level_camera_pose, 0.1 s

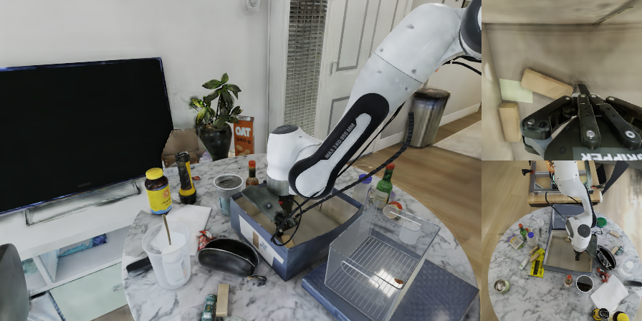R 110 566 614, 1 100 1, -54 0 84, 0. Camera 587, -1 45 89, 100 2 0
R527642403501600501446500584000

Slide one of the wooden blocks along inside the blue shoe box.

R527641401501600500445501584000
